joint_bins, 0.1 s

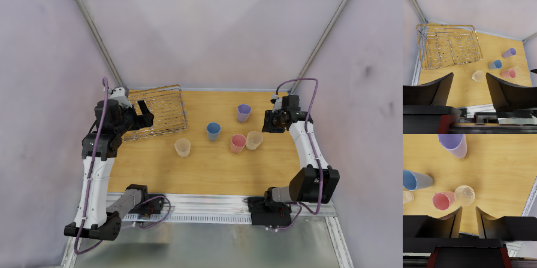R joints -3 80 73 -51 -10 -1, 322 -294 185, 52 15 -84, 6 -99 -14, 36. L joints -4 53 79 -52 3 -15, 261 267 352, 88 -12 -46, 0 -97 25, 86. Camera -170 16 945, 52 1 -86, 3 -100 0

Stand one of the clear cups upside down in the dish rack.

128 133 129 128 128 125 104 128 128 128 128 128 128 255
